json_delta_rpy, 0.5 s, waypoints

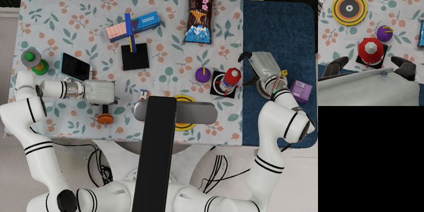R 457 -283 177, -9 50 -86, 98 18 0, 75, tips -2 55 131, -2 147 138, -12 91 82, -30 90 78, -49 95 76. L 346 197 59, -26 3 -96, 11 -99 -6, 36, tips 16 68 134, 18 126 141, 22 87 83, 39 88 76, 57 95 71. Camera 70 -19 1449, 20 1 -98, 5 -100 0

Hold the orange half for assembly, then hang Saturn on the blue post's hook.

{"right": {"position": {"x": 0.1, "y": 0.1, "z": 0.0}, "rotation": {"roll": -0.1, "pitch": 0.0, "yaw": 0.0}, "grip": 0.78, "thumb": {"thumb_x": 0.0, "thumb_y": 0.2, "thumb_z": 0.0}, "index": {"index_x": 0.0, "index_y": -0.2, "index_z": 0.0}}, "left": {"position": {"x": -11.2, "y": -0.6, "z": -41.5}, "rotation": {"roll": -0.7, "pitch": 0.4, "yaw": -0.1}, "grip": 0.36, "middle": {"middle_x": 0.0, "middle_y": 0.0, "middle_z": -0.1}}}
